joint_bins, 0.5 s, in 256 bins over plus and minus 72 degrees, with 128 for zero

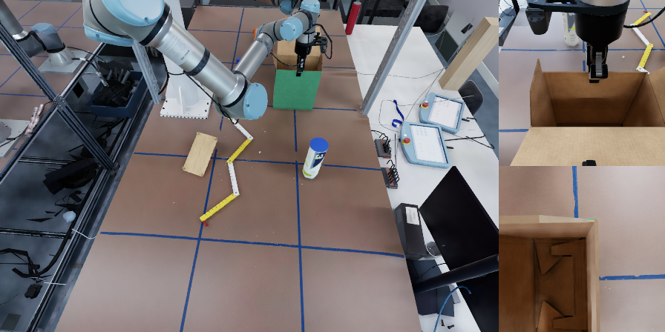R joints 45 -27 78 -106 118 56, 586 -30 233, 0 0 -100, -1 -100 0, 4. L joints -64 -129 -84 -134 -152 12, 610 173 334, -1 -62 -79, -100 1 0, 1. Camera 421 -1128 995, -4 57 -82, 100 7 0

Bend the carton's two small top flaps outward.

128 128 128 128 128 128 1 134 110 150 122 134 125 3
